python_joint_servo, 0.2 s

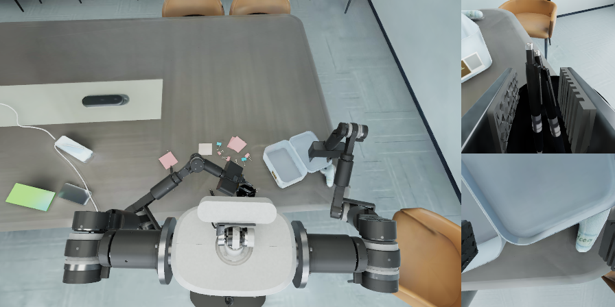R joints -69 75 100 -107 14 129 -6, 489 -422 150, 3 0 -100, 0 -100 0, 80. L joints -102 -93 143 -99 -57 69 54, 336 -77 131, -28 -84 -47, -95 31 0, 27. Camera -109 20 1345, 46 -1 -89, 2 -100 2
right.servo_j([-1.196, 1.316, 1.737, -1.876, 0.239, 2.258, -0.100])
right.gripper.move(0.080)
left.servo_j([-1.777, -1.623, 2.494, -1.725, -1.001, 1.202, 0.947])
left.gripper.move(0.027)

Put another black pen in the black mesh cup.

left.servo_j([-1.795, -1.598, 2.477, -1.775, -1.020, 1.234, 0.917])
